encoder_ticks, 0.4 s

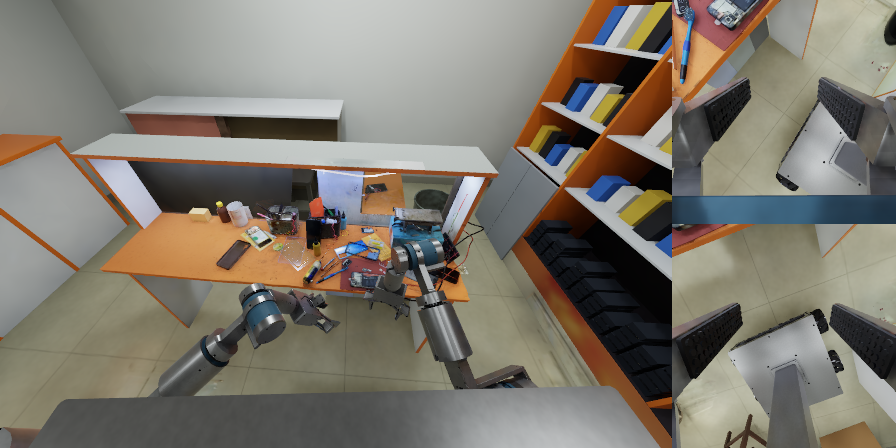R joints 123 -103 -100 -77 -11 106 37, 422 -165 107, 13 -5 -99, -42 -91 0, 82. L joints -93 -94 145 -108 -1 83 3, 404 19 133, 28 -43 -86, -85 -53 -1, 66. Torso joints 193. Base. Camera 56 2 876, 73 -1 -68, -2 -100 -1
3452,875,912,1172,1927,3250,2466,82,988,973,3696,818,2035,2988,2079,66,193,0,0,2048

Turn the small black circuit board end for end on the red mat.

3452,875,912,1172,1927,3250,2466,82,988,973,3696,818,2035,2988,2080,68,193,19,2,2048
